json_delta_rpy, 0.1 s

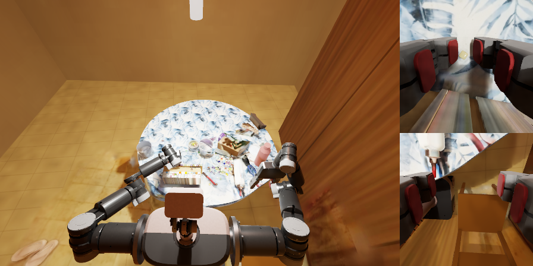R 340 -415 169, 1 3 -100, 1 -100 -3, 105. L 586 176 12, 33 7 -94, 19 -98 0, 29. Camera -126 -46 1246, 63 1 -77, 2 -100 0

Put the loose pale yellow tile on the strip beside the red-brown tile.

{"right": {"grip": 1.00}, "left": {"position": {"x": 1.7, "y": 0.0, "z": 0.9}, "rotation": {"roll": 0.0, "pitch": 0.0, "yaw": -2.5}, "grip": 0.28}}
